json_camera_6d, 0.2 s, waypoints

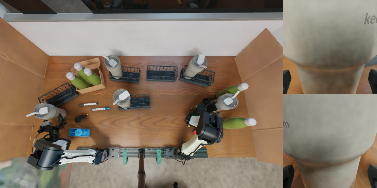R 521 80 888, 96 -24 15, 27 93 -25, 90. L -597 156 870, -30 -89 34, 95 -29 7, 90. Camera 981, 0 -27 -96
{"right": {"position": [0.521, 0.080, 0.888], "rotation": [0.080, -0.281, -0.956, 0.273, 0.929, -0.250], "gripper": 0.090}, "left": {"position": [-0.597, 0.156, 0.870], "rotation": [-0.033, -0.343, -0.939, 0.955, -0.288, 0.072], "gripper": 0.090}}

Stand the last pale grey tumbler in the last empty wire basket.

{"right": {"position": [0.532, 0.074, 0.892], "rotation": [0.077, -0.298, -0.951, 0.294, 0.919, -0.265], "gripper": 0.091}, "left": {"position": [-0.602, 0.146, 0.874], "rotation": [-0.035, -0.344, -0.938, 0.950, -0.304, 0.076], "gripper": 0.091}}
